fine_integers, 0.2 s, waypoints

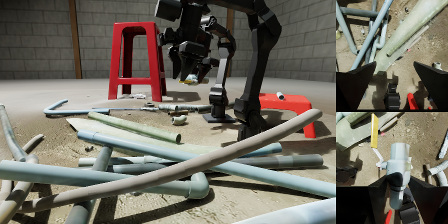R 151 -35 224, 19 12 -97, 47 -88 -1, 37. L 252 239 254, 21 4 -98, 18 -98 0, 85. Camera 310 861 284, -4 -98 -22, -100 4 0
15092,-3531,22427,-29672,-7319,-3342,3689,25240,23857,25351,-30945,-2860,-3334,8534

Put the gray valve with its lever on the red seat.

10215,-335,23427,-27952,-11779,-2960,0,25275,23934,25427,-30928,-2896,-3318,8472
